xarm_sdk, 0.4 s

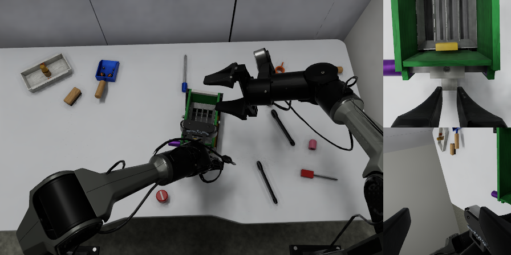R 355 -50 250, 18 91 -37, -25 -33 -91, 81. L 255 -3 64, 26 -4 -97, -19 -98 -1, 18. Camera 9 2 853, 40 0 -92, -1 -100 -1
right.set_servo_cartesian([354.8, -50.3, 249.7, -112.3, 9.6, -15.1])
right.set_gripper_position(690)
left.set_servo_cartesian([254.5, -3.0, 63.7, -179.5, -15.1, -11.2])
left.set_gripper_position(152)

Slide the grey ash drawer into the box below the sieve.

right.set_servo_cartesian([354.9, -50.3, 249.5, -112.2, 9.6, -15.1])
right.set_gripper_position(693)
left.set_servo_cartesian([244.0, 6.5, 69.9, -168.9, -17.0, -31.3])
left.set_gripper_position(0)
